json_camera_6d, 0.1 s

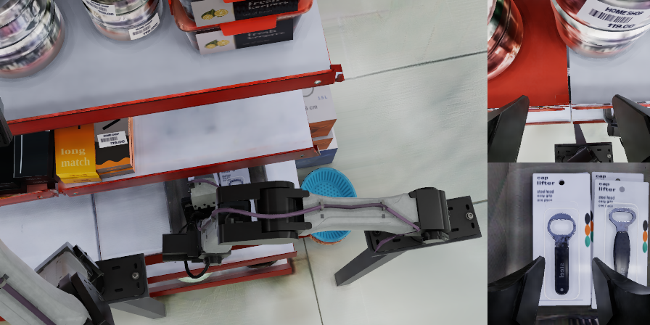R -78 106 1404, -10 -56 82, 98 -19 -2, 49. L -352 -68 749, -13 -65 75, 99 -14 6, 87. Camera 1430, 0 -29 -96
{"right": {"position": [-0.078, 0.106, 1.404], "rotation": [-0.166, -0.807, -0.567, 0.982, -0.191, -0.016], "gripper": 0.049}, "left": {"position": [-0.352, -0.068, 0.749], "rotation": [-0.064, -0.749, -0.659, 0.989, -0.137, 0.060], "gripper": 0.087}}

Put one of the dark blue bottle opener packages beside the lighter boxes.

{"right": {"position": [-0.095, 0.109, 1.410], "rotation": [-0.165, -0.836, -0.524, 0.978, -0.207, 0.022], "gripper": 0.049}, "left": {"position": [-0.352, -0.068, 0.749], "rotation": [-0.064, -0.749, -0.659, 0.989, -0.136, 0.060], "gripper": 0.087}}
